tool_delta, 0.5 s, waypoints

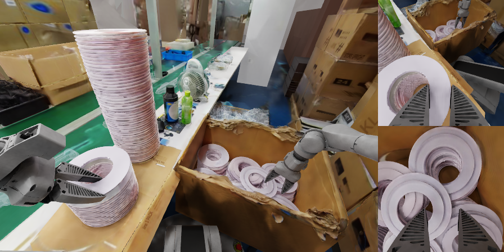R 456 711 455, -8 100 5, 75 9 -66, 75. L -238 377 230, 44 84 32, 54 4 -84, 50. Base. Camera 543, 1 59 81, 100 -2 0

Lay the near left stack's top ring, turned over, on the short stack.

R493509513498498500501 L499500504500500500489 B500500500
